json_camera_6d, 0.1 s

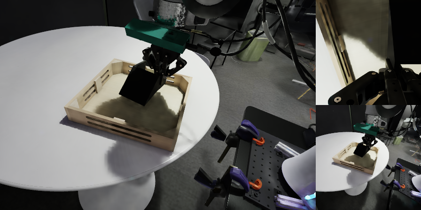R 8 -77 520, -13 73 67, -87 -41 27, 7. Camera 375, 10 -72 -68
{"arm": {"position": [0.008, -0.077, 0.520], "rotation": [-0.472, 0.551, -0.688, -0.872, -0.407, 0.273], "gripper": 0.007}}

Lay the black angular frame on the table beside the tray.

{"arm": {"position": [0.032, -0.132, 0.525], "rotation": [-0.462, 0.580, -0.671, -0.881, -0.387, 0.272], "gripper": 0.000}}
